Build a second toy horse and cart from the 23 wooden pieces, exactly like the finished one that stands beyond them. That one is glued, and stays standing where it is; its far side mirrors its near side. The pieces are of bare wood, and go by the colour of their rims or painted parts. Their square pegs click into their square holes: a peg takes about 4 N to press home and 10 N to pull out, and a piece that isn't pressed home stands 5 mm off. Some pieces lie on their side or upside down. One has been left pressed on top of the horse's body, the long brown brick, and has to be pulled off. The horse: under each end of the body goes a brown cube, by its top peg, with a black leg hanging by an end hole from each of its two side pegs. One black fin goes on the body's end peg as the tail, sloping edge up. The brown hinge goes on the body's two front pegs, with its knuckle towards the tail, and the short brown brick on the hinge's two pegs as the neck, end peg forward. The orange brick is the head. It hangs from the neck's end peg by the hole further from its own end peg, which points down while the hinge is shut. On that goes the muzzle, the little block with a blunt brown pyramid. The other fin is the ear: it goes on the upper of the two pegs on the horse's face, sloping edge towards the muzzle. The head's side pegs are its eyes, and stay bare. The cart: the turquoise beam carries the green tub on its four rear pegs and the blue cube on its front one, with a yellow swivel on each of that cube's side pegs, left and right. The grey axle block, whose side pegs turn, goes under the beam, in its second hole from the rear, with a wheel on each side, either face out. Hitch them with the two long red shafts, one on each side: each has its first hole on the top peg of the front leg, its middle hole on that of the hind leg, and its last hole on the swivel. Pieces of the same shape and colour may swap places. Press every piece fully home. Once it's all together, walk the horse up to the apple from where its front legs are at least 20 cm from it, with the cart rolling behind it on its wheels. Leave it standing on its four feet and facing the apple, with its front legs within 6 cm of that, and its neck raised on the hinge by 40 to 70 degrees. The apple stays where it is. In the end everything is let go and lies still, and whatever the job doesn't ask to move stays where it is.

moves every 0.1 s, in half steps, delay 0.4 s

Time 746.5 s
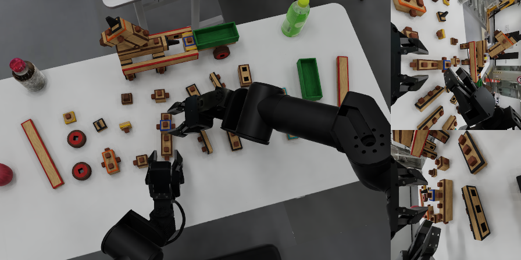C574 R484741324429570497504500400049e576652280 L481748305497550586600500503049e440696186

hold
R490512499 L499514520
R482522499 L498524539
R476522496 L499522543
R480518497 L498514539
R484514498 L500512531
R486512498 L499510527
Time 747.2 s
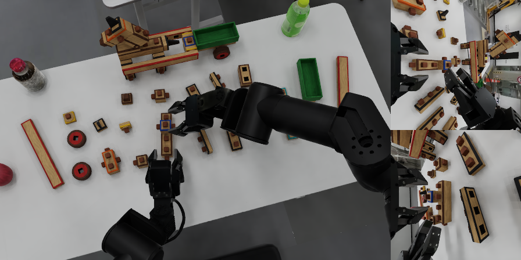C574 R483743324429570498503500400049e575653279 L481751308497551586600500503049e441697188

R488508499 L501508521
R490506497 L500506516
R490506497 L502504517
R490506497 L500504516
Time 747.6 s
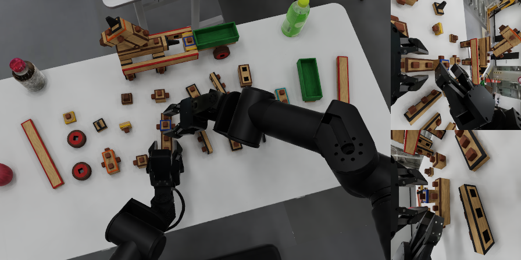C574 R480746324429570498503499400049e570656277 L481754313497551586600501503049e445698193

R490506497 L500504516
R492506498 L500504515
R494502498500500500460 L501502511502500499460
R496500499500500500460 L500500506502500499460
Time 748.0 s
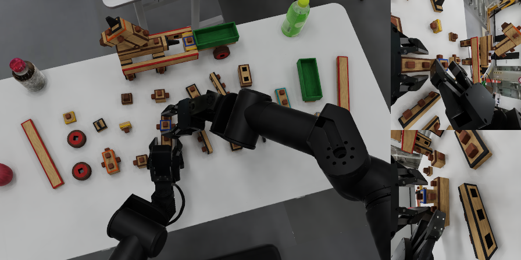C574 R479748324429570498503499400049e567658276 L481755316497551586600501503049e447698196

R498500499500500500462e503508497 L501500502500500500462
R498500499500500500470e505508497 L502500501498500499470
R498498499499500502470 L502500501498500499470
R498500499502498501470 L502500501500500500470
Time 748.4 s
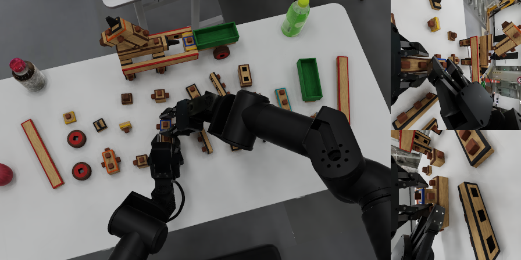C574 R478749324429570498503499400034e566659275 L481756318497550587600500503035e448698197

hold
hold
hold
hold
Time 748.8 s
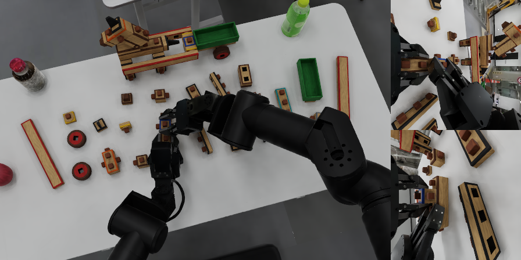C574 R478748324429570498503499400031e567660275 L480756318497550587600500503031e448698197

L501510496494500500490
L498518491490500499490
R498494499 L497522487489500501490
R499490498 L496526484487500501490
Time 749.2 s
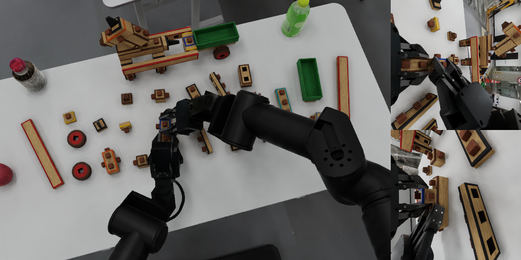C574 R478749324429570498503500400031e567660275 L480756318497550587600500503031e448698197

R499486498 L496526484489500501490
R496482499501496504490 L493524486493500502490
R494480498502498501490 L491524485493500502490
R492478500501504496490 L491524485493500502490
